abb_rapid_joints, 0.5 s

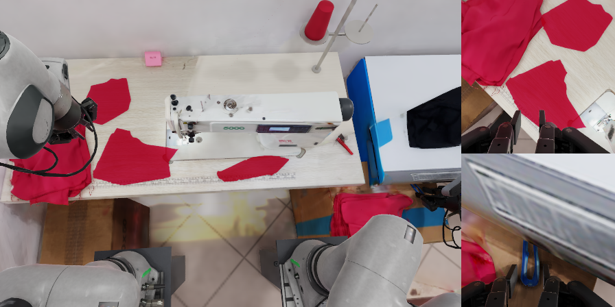R joints 53 -73 -134 -109 -43 146 -89, 219 -783 -104, 43 22 -88, 46 -89 0, 36. L joints -7 -32 13 -157 14 129 -49, 369 338 258, 7 8 -99, 71 -70 0, 26. Camera 79 2 926, 31 -5 -95, -6 -100 4
T_ROB_R: MoveAbsJ [52.6,-73.3,-133.5,-109.1,-42.7,145.6,-88.5], vmax, fine, tool0;
T_ROB_R: g_MoveTo 36.0;
T_ROB_L: MoveAbsJ [-6.6,-32.0,13.2,-157.0,13.8,129.0,-49.3], vmax, fine, tool0;
T_ROB_L: g_MoveTo 26.0;

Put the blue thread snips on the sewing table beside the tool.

T_ROB_R: MoveAbsJ [52.8,-72.8,-133.7,-109.2,-42.9,145.5,-88.0], vmax, fine, tool0;
T_ROB_R: g_MoveTo 36.5;
T_ROB_L: g_MoveTo 26.4;
